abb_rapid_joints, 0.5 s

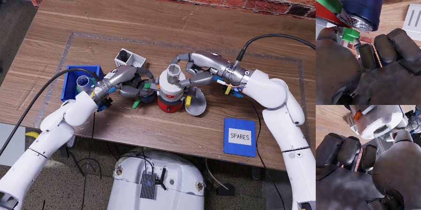R joints -35 -35 -25 -88 -4 24 40, 525 1 203, -29 71 -64, -93 -38 0, 35, tips -52 -141 231, -51 -186 233, -20 -138 138, 3 -141 131, 16 -149 122. L joints 57 33 18 -89 20 -22 -5, 523 79 106, 2 -77 -64, 100 2 0, 19, tips -68 156 210, -67 185 212, -36 150 119, -14 155 117, 2 161 108. Camera 187 0 810, 36 6 -93, 17 -99 0
T_ROB_R: MoveAbsJ [-35.2,-34.6,-25.4,-88.0,-4.0,24.0,40.4], vmax, fine, tool0;
T_ROB_R: g_MoveTo 34.8;
T_ROB_R: Set_thumb [-52.1,-141.4,231.2];
T_ROB_R: Set_index [-50.7,-185.9,233.1];
T_ROB_R: Set_middle [-20.3,-137.9,137.8];
T_ROB_R: Set_ring [2.9,-141.1,131.1];
T_ROB_R: Set_little [16.3,-148.9,122.2];
T_ROB_L: MoveAbsJ [56.8,33.2,17.7,-89.5,20.2,-21.9,-4.6], vmax, fine, tool0;
T_ROB_L: g_MoveTo 19.5;
T_ROB_L: Set_thumb [-67.8,156.4,210.0];
T_ROB_L: Set_index [-66.5,185.0,211.9];
T_ROB_L: Set_middle [-36.4,150.0,118.7];
T_ROB_L: Set_ring [-14.3,155.4,116.9];
T_ROB_L: Set_little [2.1,160.6,108.4];

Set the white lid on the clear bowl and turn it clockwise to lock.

T_ROB_R: MoveAbsJ [-48.8,-35.7,-19.4,-108.6,-11.1,3.2,29.5], vmax, fine, tool0;
T_ROB_R: g_MoveTo 0.0;
T_ROB_R: Set_thumb [-52.0,-141.3,231.2];
T_ROB_R: Set_index [-50.7,-185.7,233.0];
T_ROB_R: Set_ring [3.0,-141.0,131.2];
T_ROB_L: MoveAbsJ [56.8,33.2,17.7,-89.4,20.2,-22.0,-4.6], vmax, fine, tool0;
T_ROB_L: g_MoveTo 0.0;
T_ROB_L: Set_index [-66.4,184.6,211.8];
